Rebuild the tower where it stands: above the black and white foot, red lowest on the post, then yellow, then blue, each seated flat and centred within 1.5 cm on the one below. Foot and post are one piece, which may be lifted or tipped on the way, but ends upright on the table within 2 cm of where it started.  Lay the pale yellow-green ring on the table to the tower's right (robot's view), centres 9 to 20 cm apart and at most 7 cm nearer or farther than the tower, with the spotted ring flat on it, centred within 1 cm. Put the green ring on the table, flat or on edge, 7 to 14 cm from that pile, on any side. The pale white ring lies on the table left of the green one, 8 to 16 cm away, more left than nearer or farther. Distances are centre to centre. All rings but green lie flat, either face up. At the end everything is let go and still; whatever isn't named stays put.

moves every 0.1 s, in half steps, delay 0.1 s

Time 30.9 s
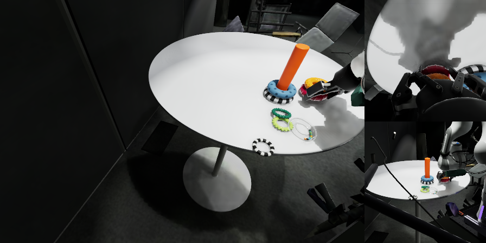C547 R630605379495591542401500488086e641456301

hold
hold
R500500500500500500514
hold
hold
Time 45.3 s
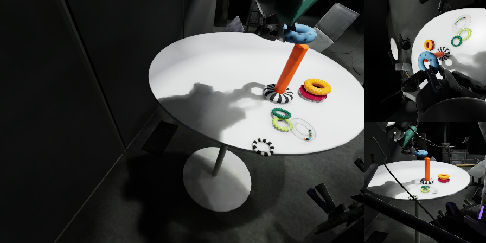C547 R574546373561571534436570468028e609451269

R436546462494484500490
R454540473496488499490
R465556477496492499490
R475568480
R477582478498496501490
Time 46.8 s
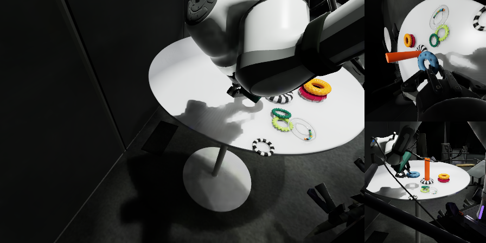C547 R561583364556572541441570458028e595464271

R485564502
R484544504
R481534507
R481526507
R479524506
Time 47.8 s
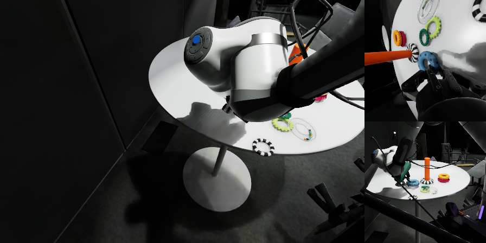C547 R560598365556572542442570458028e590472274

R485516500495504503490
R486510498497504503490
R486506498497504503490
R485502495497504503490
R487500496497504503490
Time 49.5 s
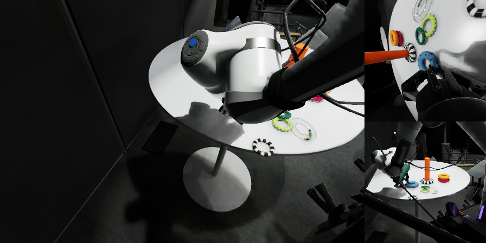C547 R558600365555573540440569459028e589475275

hold
hold
hold
R500500500498500499514
R500500500498500499510
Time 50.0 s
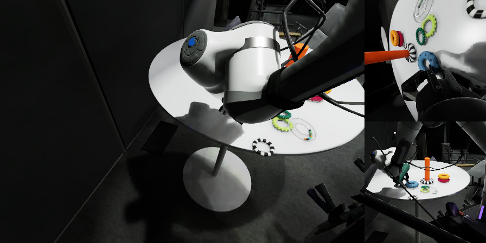C547 R558600365556573540441569458028e589475275

R500500500500500500510
hold
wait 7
R490486493
R479472485
R474444482
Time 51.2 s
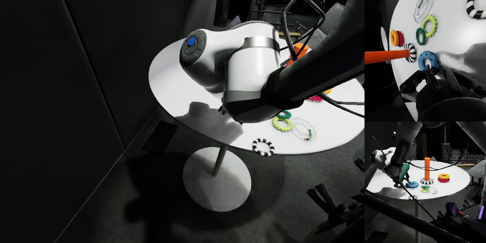C547 R558600364556573540441569458038e589474275

R477418478
R512416483497504511506
R549422490494506521506
R565444493491506522500
R587466495489506528507
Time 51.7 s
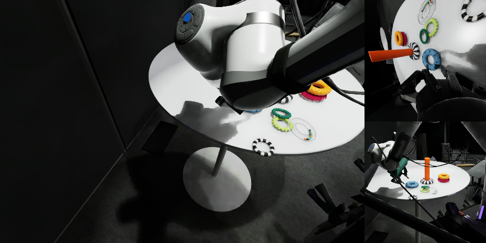C547 R556590364554574539437567460044e592469273

R598482492488506532507
R607490491488506534505
R588492485489504530500
R589490481488504532508
R587490481490504534508
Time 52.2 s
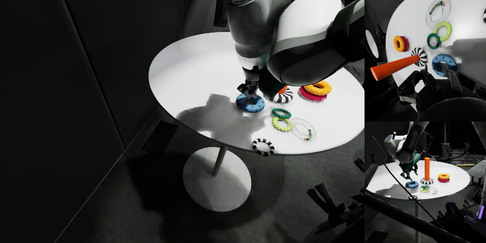C547 R571588368544584533426554461053e604457276

R594490480489506536506
R577490480491504531500
R580488478492504533508
R580490478491506535508
R584490478490506539506
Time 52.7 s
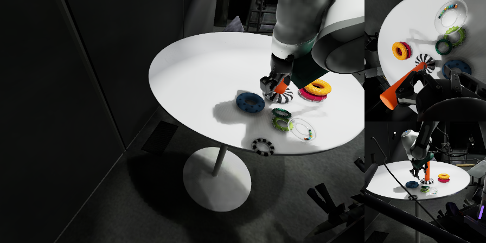C547 R586588370530591528416539462065e616450278

R594490479492508541506
R597490477493508542506
R585490474495506538505
R582490471503508532500
R582490471512512529500
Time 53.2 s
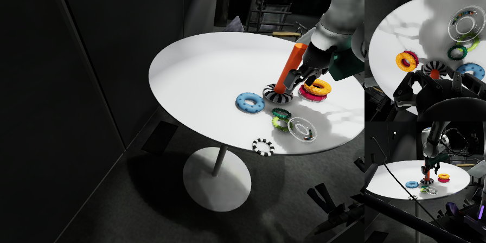C547 R604589371511597522407518467074e628445280

R585492469518514524500
R562492467515510519500
R567494464517512520514
R567494466519514520514
R573494468519516520511
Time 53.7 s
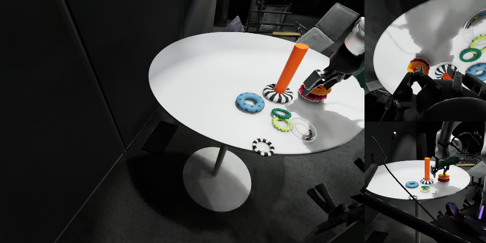C547 R618590370502595530403510476082e635443280

R564494469516514517500
R550498482514512515500
R531502493513508512500
R521506500511506512500
R516510503510504509500
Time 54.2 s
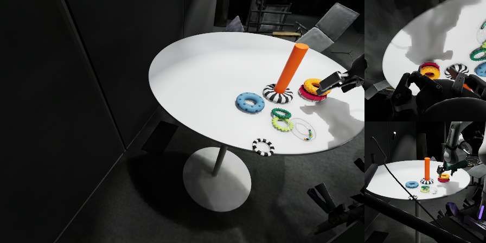C547 R629591369497592538401503486088e639444283

R510512501508504507500
R504512501505502506500
R497510503
R493508508
R491506516
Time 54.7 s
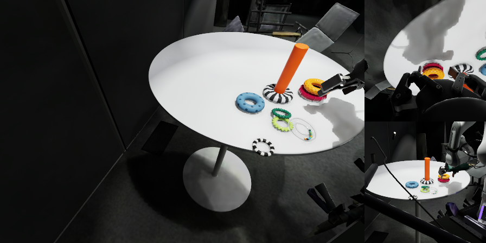C547 R631593370496591540401502488088e640446286

R491506516
R493504510
R492502506
R493500502
R492500500
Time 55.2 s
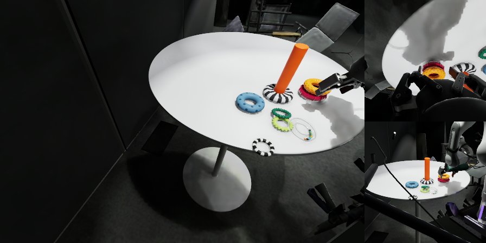C547 R631594372496591541401502488088e640447288

R492498498
R492498498
R492498498
R492498498
R492498498
R494498498
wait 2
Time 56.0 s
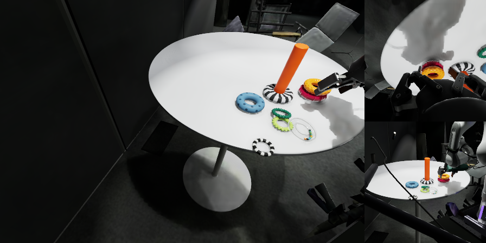C547 R630594373495591541401500488088e640447289

R501500496
R501500496
R501500496
R501500496
R499500496
R499500496
R499500496
R500516500
R498530506
R498546512
R499554518
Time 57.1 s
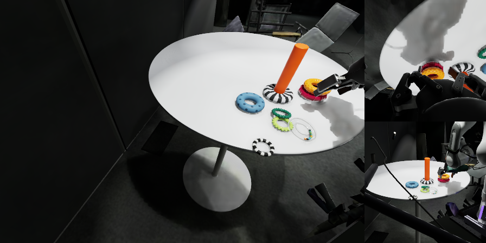C547 R630596372495591542401500488088e639448290

R499550525
R498544529
R497536530
R497526530
R497518530
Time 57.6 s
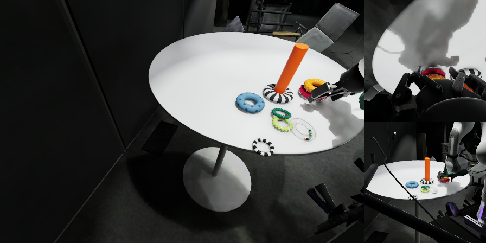C547 R630604374494591541401499487088e637454297

R498510533
R499506531
R499504531
R499504529
R499504525
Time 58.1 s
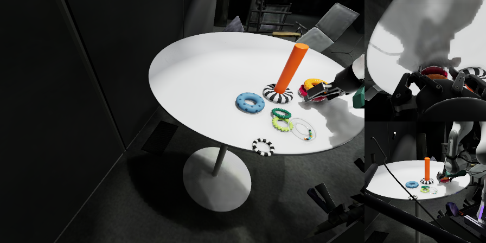C547 R629605377494591542401499488088e637456300

R500504519
R500504515
R501502511
R499502510
R500502508
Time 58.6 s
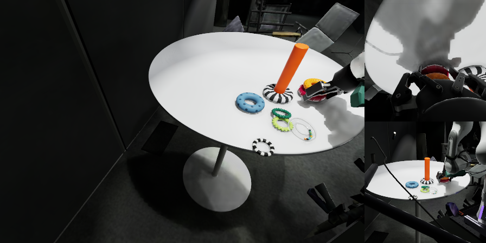C547 R629605379494590543401499488088e637457300

R501502509
R501502509
R501502509
R501502509
R501502509
R502502507
R501502504
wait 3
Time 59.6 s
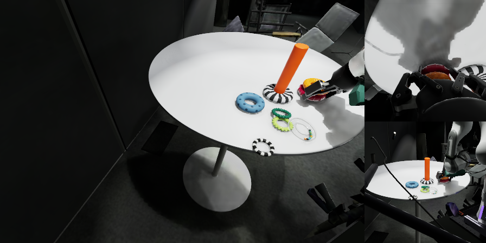C547 R629605380494591542401500488088e637457301

hold
R500502500500500500484
R500502500500500500484
R500502500500500500485
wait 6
R501484498
R501466496
R499432496
R498400493500502500490
